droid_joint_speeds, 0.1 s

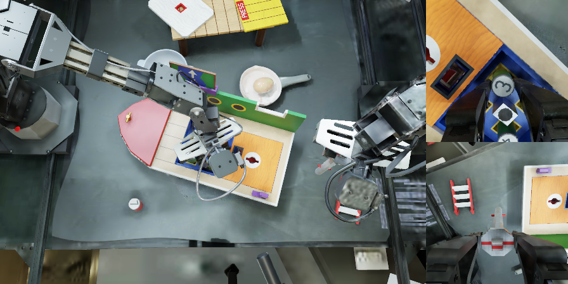R joints 32 -14 19 0 84 -38, -154 -231 218, -1 0 -100, 33 94 -1, 38. L joints -8 24 7 -21 49 65, -119 14 47, -30 -15 -94, -47 88 1, 27. Camera -313 20 825, 30 -1 -95, 0 -100 1

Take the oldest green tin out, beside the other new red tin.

[0.00, 0.00, 0.00, 0.00, 0.00, 0.00, 0.58, 0.00, -0.12, -0.10, 0.05, 0.19, -0.08, 0.74]
